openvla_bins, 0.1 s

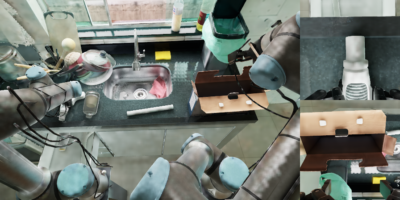R 353 -148 669, 0 6 100, -100 3 0, 88. L -505 44 1036, 2 53 85, -100 3 1, 44. Camera 917, -2 -53 -85

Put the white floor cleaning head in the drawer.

128 128 128 128 128 128 255 128 127 127 128 128 128 14
